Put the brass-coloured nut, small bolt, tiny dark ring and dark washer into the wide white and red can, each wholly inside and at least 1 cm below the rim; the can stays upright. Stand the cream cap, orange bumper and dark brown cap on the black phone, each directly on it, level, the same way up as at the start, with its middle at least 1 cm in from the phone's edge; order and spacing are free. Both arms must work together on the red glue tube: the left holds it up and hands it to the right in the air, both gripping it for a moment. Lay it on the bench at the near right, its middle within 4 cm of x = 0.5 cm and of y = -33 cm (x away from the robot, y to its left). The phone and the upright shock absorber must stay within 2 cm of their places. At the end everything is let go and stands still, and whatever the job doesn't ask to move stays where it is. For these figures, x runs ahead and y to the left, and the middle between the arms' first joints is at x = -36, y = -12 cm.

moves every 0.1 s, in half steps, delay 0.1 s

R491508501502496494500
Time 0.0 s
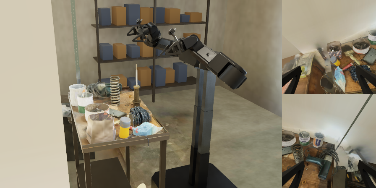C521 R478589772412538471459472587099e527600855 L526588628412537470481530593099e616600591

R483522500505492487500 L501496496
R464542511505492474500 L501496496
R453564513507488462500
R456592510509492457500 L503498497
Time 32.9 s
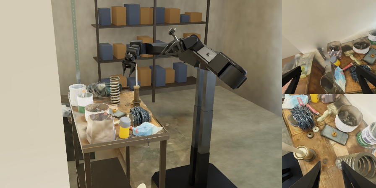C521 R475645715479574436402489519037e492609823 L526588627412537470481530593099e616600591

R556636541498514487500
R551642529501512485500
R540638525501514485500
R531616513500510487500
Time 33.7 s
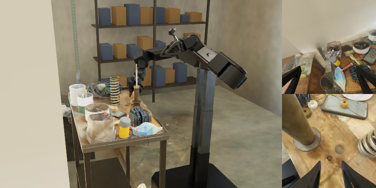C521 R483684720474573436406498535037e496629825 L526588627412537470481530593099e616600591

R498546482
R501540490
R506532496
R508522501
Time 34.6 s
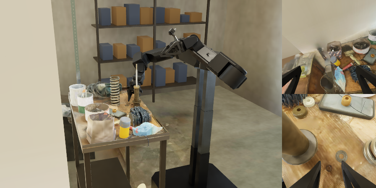C521 R481690716474573437407498536037e494633820 L526588627412537470481530593099e616600591

R509512503
R506506502
hold
hold
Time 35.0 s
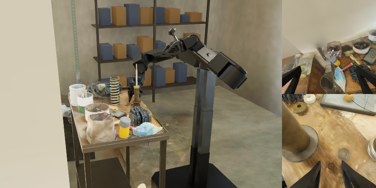C521 R482692716475574437407499536037e494634820 L526588627412537470481530593099e616600591

hold
R502514501
R500526500
R501528503
R499520502
R502514501
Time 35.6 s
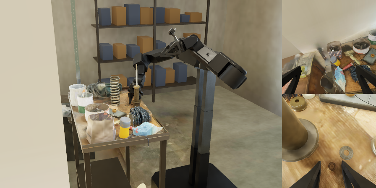C521 R483695716475574437407499536037e494636819 L526588627412537470481530593099e616600591

R505518504
R505518504501500498486
R507520505503500497486
R502518507505502498486
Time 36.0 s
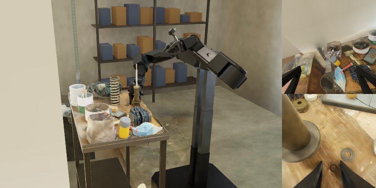C521 R483695715476572435406499534027e494636819 L526588627412537470481530593099e616600591

R494518511504504499493
R492516510504504499492
R496516511504502499495
R494514511504504499494
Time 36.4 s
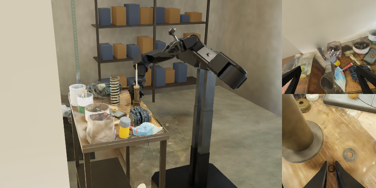C521 R484695715476572435406499534014e494636819 L526588627412537470481530593099e616600591

R493514513505504498495
R493514513505504498494
R492512512504504499494
R492512512
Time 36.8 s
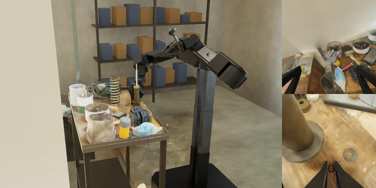C521 R484695715476572435406499534013e494636819 L526588627412537470481530593099e616600591

R492512510
R492512512
R492512512
R492512510
R492512512
R492512512
R492512512
R492500510
R492486510
R492470510
R495456509
